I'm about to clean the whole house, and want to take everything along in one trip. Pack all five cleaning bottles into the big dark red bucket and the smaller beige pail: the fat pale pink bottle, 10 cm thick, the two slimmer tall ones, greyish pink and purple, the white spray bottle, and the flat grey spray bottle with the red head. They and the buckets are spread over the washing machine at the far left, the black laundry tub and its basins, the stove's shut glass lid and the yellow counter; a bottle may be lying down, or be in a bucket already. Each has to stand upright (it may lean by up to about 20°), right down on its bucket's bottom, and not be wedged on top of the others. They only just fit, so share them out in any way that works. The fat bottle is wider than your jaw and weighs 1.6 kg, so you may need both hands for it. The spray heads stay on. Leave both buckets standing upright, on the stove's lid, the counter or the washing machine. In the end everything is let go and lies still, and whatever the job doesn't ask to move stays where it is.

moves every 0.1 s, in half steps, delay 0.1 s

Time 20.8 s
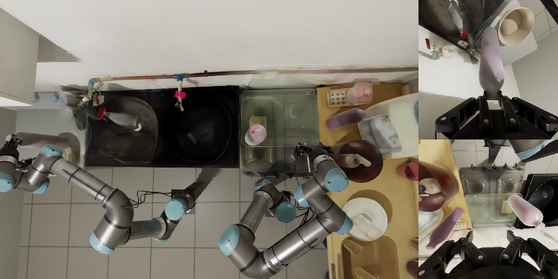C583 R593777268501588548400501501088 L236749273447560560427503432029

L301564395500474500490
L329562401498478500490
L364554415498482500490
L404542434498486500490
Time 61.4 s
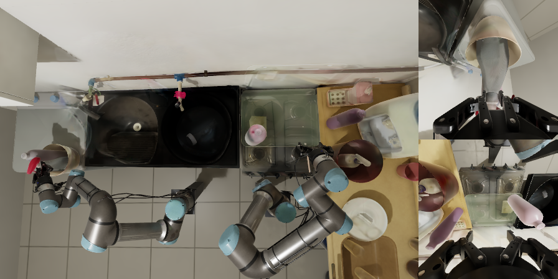C583 R593777268501588548400501501087 L218817241441541570425504434035

L496536504
L496532504
L498530504
L498530504
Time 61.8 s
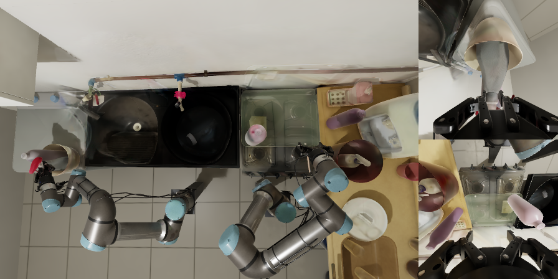C583 R593777268501588548400501501087 L217821241441541570425504434035

L498528502
L498528502
L498526502
L498524502
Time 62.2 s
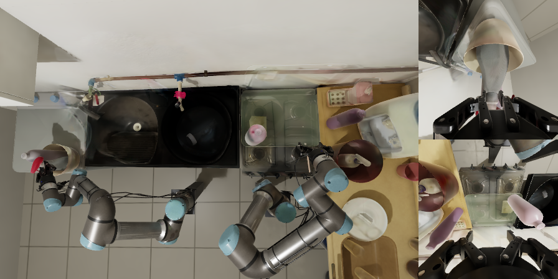C583 R593777268501588548400501501087 L217823242441541570425504434035

L498522502
L498520502
L498520502
L498518502
